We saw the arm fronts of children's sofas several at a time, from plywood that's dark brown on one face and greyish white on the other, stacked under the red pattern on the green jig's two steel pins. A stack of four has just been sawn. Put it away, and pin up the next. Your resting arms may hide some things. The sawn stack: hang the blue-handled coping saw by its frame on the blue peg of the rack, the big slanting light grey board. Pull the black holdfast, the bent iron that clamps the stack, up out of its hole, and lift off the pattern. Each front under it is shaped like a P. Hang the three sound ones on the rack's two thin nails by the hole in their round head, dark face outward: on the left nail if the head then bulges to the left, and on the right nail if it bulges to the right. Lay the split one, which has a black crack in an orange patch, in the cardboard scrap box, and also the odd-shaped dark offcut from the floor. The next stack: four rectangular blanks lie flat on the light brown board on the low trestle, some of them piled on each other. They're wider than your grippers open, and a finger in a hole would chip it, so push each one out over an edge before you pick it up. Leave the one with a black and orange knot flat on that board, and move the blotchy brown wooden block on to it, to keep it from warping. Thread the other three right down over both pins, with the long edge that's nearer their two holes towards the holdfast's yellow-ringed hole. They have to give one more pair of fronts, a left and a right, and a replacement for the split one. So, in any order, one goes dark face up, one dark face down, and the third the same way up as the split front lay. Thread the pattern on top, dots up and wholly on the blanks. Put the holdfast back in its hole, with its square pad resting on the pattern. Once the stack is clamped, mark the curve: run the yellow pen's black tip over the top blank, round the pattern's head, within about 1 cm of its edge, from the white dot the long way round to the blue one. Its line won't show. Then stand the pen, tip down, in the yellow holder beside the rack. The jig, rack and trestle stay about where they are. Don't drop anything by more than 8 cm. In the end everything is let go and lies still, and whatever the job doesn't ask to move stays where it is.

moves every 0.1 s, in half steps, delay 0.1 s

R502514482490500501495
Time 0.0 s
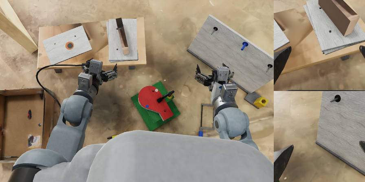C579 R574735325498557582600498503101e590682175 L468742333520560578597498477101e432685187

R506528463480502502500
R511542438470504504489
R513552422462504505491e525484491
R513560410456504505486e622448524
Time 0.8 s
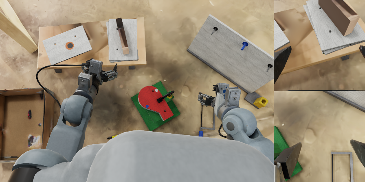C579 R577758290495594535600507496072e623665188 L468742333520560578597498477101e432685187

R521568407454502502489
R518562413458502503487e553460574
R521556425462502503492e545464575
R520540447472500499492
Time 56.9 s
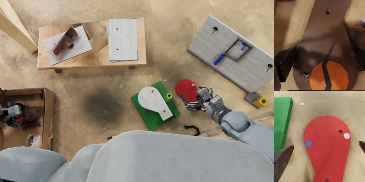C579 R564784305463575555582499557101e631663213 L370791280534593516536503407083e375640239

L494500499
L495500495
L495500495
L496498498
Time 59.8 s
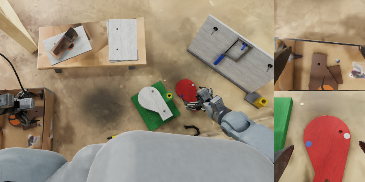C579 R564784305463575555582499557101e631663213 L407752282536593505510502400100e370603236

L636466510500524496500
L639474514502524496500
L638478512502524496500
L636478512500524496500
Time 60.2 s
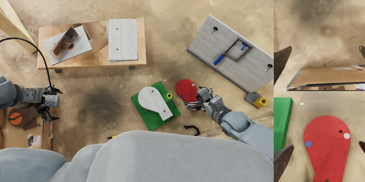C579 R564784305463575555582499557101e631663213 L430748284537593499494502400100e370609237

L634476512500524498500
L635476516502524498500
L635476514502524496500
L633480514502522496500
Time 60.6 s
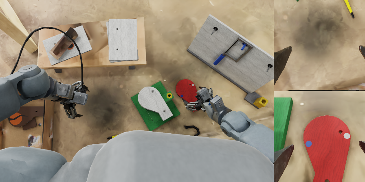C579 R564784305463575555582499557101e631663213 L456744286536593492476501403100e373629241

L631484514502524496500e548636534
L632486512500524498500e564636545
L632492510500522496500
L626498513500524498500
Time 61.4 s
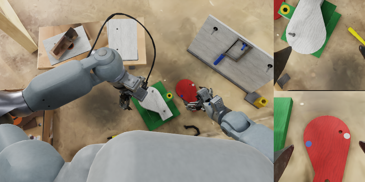C579 R564784305463575555582499557101e631663213 L512743290533592478442502418100e404668268

L571510508498514500500e561500569
L543512509500510502500
L521508504
L506504499
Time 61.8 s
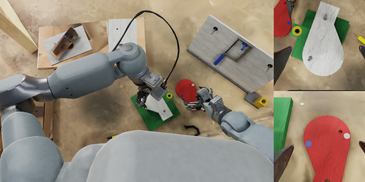C579 R564784305463575555582499557101e631663213 L520744291532592476437501422100e413670276

hold
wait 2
L500524498
L503544496
L505558489
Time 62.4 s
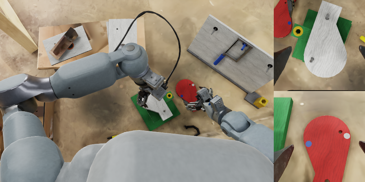C579 R564784305463575555582499557101e631663213 L520749291531592477437502422100e414671277

L507560489e510504503
L503546492e507498507
L500530496
L502520500
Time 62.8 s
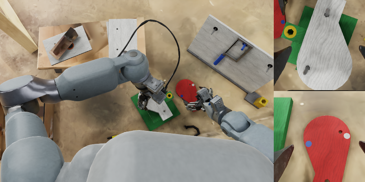C579 R564784305463575555582499557101e631663213 L521758290531592476437501422100e416672276

L504522498
L502526496
L502524496
L500514496
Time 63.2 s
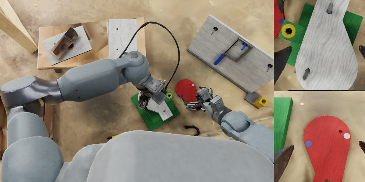C579 R564784305463575555582499557101e631663213 L521762290531592476437501422100e417673276

L502506496
L502502496500500500460
L502502496500500500460
L502502496500500500460
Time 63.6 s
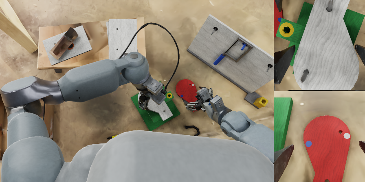C579 R564784305463575555582499557101e631663213 L521763290531592476437501422086e417673276

L502500498500500500460
L502500498500500500460
L502500498500500500460
hold
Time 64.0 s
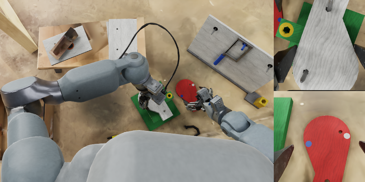C579 R564784305463575555582499557101e631663213 L521762290531592477438501422086e417673276

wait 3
L502484498
L502466498
L502450500
L502446500
L500452502
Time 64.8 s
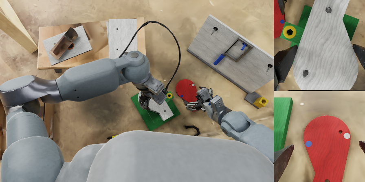C579 R564784305463575555582499557101e631663213 L521756290530592477438501422084e416672277

L500458502
L498476502e492480515
L497490506e493484513
L493498509
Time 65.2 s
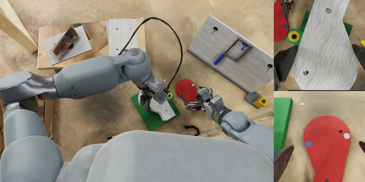C579 R564784305463575555582499557101e631663213 L522751289531592476437501422084e415670279

L497496506
L497496506
L497496506
L497498504
L498498504
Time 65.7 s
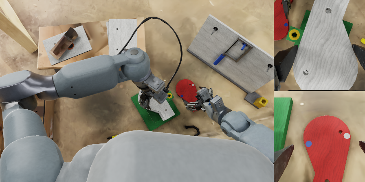C579 R564784305463575555582499557101e632662213 L522750290531592476437501422084e414669279

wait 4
R491476495493492509500 L502496504505506491490
R483452490488484518500 L505490507512514482490
R479416494483474528492 L507480507519522474490
R466394488476468537492 L513474507524528465490
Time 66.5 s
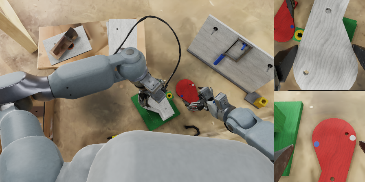C579 R560775301447574541574516566099e635658216 L523748292540590481431515429084e409667276

R469376492477464539488 L513470508527532460490
R464372488475462543492 L511470509529534458490
R468372488473462544489 L511470509529534458490
R470374487471462544492 L509472509527534458490
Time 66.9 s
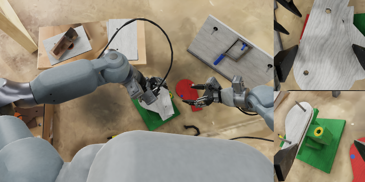C579 R551745296416553503537554576084e637653225 L527740296565575487428555459083e399662270

R467390490475464539490e477530557 L511472511527534458490
R471404491478468535494e473530558 L508474515527532460490
R479430496483480524494 L506476513527532460490
R488454499488488516500 L506476515527532460490
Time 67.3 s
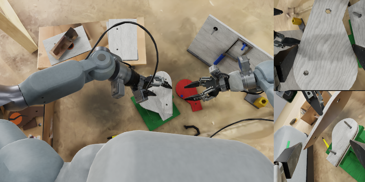C579 R546726293408532479508570571075e634656234 L530733298581555482443582492083e396661268

R492480497495492509500 L506478515527532460490
R494496503 L510474517527532458490e518492536
Re506486513 L510476515525532459490e527486553
Re508482513 L506478517529534460490
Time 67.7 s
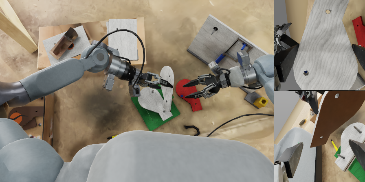C579 R545725294407529477504571570074e633657237 L532726300589535472469593518083e399661271

R502502498 L506482519526530465490
L506484519522526469490
L504490516517518478490e537482554
L503496512510512485490e528476547
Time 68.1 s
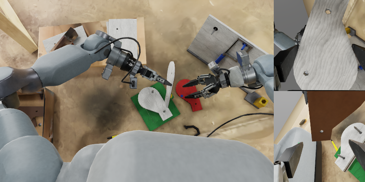C579 R545725293407529476504571571074e634655238 L534721303589519460497592538083e406661280

Re507484509 L498504502505508495490
Re505486509 L500506500
hold
hold
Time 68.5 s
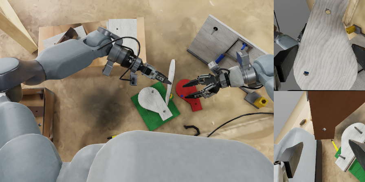C579 R545725293407529476504571571074e634654239 L534721304588518457501591541083e409658284

hold
hold
hold
hold
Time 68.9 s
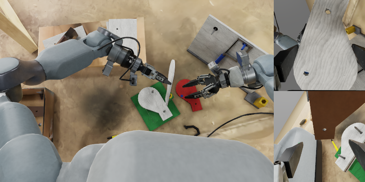C579 R545725293407529476504571571074e634654239 L534721304588519457500591541083e409658285

hold
R481506494
R463512490
R452514484
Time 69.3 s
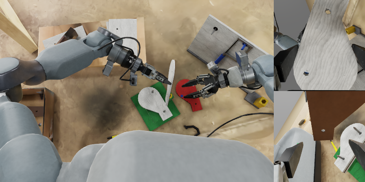C579 R541727293407530477505570571074e634655239 L534721304588519457501591541083e409658285

R450514484
R462510486
R473506489
R477506493e499498508
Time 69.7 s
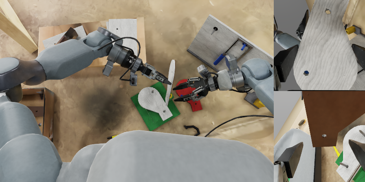C579 R535728291407530477505570571074e633656240 L534721304588519457501591541083e409658285

R477506493e499498510
R477506491
R477504493
R483502494
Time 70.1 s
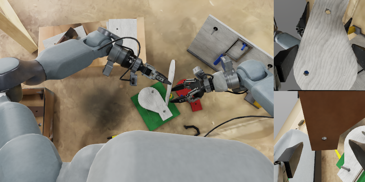C579 R531730290407530477505570571074e632657241 L534721304588519457501591541083e409658285

R492500497
R496500498498500500460
R496500498498500500460
R496500498500500500460
